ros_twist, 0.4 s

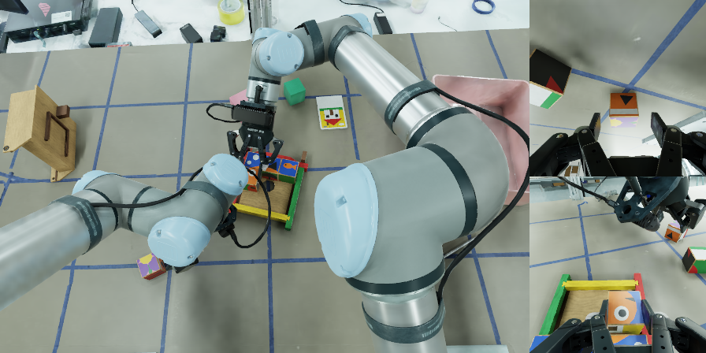R 516 38 76, -76 21 -62, 27 96 0, 45. L 327 230 64, -26 56 -79, -91 -42 0, 65. Camera 177 -20 801, 41 3 -91, -2 -100 -4

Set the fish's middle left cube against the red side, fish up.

right_twist: {linear: {x: 0.006, y: -0.002, z: -0.006}, angular: {x: 0.00, y: 0.00, z: 0.00}}
right_gripper: {position: 0.005}
left_twist: {linear: {x: 0.000, y: 0.000, z: 0.000}, angular: {x: 0.00, y: 0.00, z: 0.00}}
left_gripper: {position: 0.065}
